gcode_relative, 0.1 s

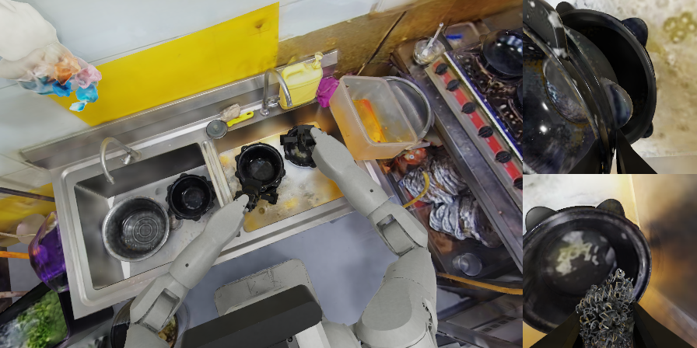R 628 -381 195, 37 -11 -92, 88 -26 39, 34. L 511 -120 169, 41 -30 -86, -70 51 -50, 10. Camera 213 -40 1312, 28 -10 -95, -35 -94 0

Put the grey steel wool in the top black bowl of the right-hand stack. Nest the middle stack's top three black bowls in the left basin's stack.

T1 G91 G1 X0.8 Y-0.4 Z-6.0 A0.0 B0.0 C0.0 S22.3
T2 G91 G1 X0.6 Y-0.2 Z6.8 A0.0 B0.0 C0.0 S0.0
